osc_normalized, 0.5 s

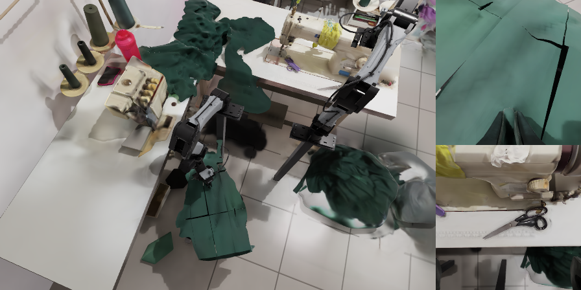R 275 -272 319, 49 1 -87, 0 -100 -1, 98. L -346 172 -202, -51 -64 -58, -82 55 12, 9. Camera -601 31 1060, 36 13 -93, 34 -94 0

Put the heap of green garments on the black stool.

[0.000, 0.000, 0.000, 0.000, 0.000, 0.000, -1.00, -0.044, 0.018, -0.083, 0.017, 0.003, 0.000, 1.00]
